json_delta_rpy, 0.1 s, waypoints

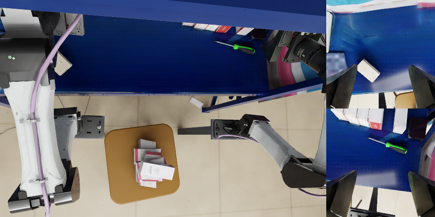R 256 -304 270, 73 13 -67, 19 -98 2, 87. L 261 321 293, 80 -4 -60, -3 -100 3, 87. Camera -28 197 849, 12 -23 -96, 1 -97 24

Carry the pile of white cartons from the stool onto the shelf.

{"right": {"position": {"x": -22.4, "y": 25.6, "z": -28.1}, "rotation": {"roll": -4.3, "pitch": 6.9, "yaw": 7.6}}, "left": {"position": {"x": -16.5, "y": -17.7, "z": -20.5}, "rotation": {"roll": -0.9, "pitch": 3.5, "yaw": 1.5}}}
